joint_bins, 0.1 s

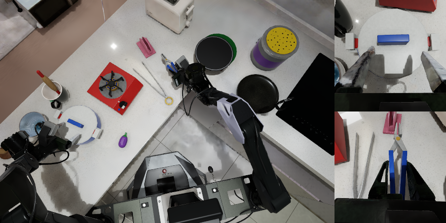R joints 22 145 -99 -24 5 -3, 593 -75 87, 76 43 -49, 46 -88 -6, 29. L joints 28 109 -55 1 -42 51, 385 410 121, 58 -40 -71, -57 -82 0, 87. Camera 206 25 933, 23 -4 -97, -17 -98 0

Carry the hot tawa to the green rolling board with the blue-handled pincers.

128 135 125 124 127 127 0 128 128 128 128 128 128 223
